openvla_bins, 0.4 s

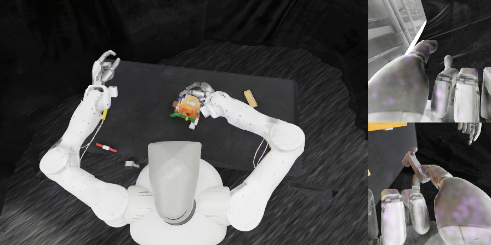R 10 -159 1134, -91 0 42, -37 47 -80, 5, tips -38 -89 192, -39 -100 193, -24 -78 98, -3 -82 92, 18 -87 80. L -309 -297 1042, 79 -61 2, -56 -71 42, 28, tips -45 75 197, -44 110 196, -25 75 101, -5 78 96, 15 80 86. Camera 1288, -1 -30 -96

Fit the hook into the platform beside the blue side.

133 125 143 144 145 114 0 128 128 128 128 128 128 128 128 128 128 128 128 128 128 128 128 128 128 128 128 128 80 128 128 128 128 128 128 128 128 128 128 128 128 128 128 128
